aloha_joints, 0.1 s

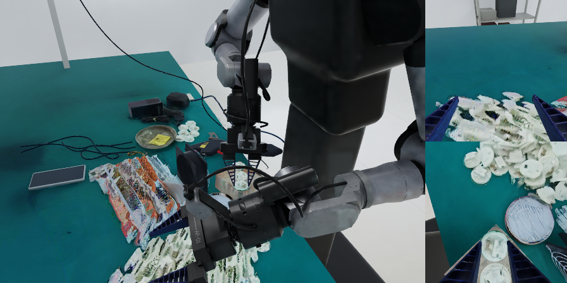R joints -26 -42 70 -130 -21 67 -77, 177 -6 56, 17 47 -86, 94 -33 0, 37. L joints 11 14 -8 -106 13 12 91, 442 210 125, 95 -16 -28, -17 -99 1, 103. Camera 465 609 611, -27 -80 -53, -95 32 0
[0.194, 0.246, -0.145, -1.850, 0.232, 0.211, 1.595, 1.00, -0.450, -0.738, 1.216, -2.264, -0.361, 1.163, -1.342, 0.36]

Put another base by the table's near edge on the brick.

[0.194, 0.246, -0.145, -1.850, 0.232, 0.211, 1.595, 1.00, -0.450, -0.738, 1.216, -2.264, -0.361, 1.162, -1.344, 0.31]
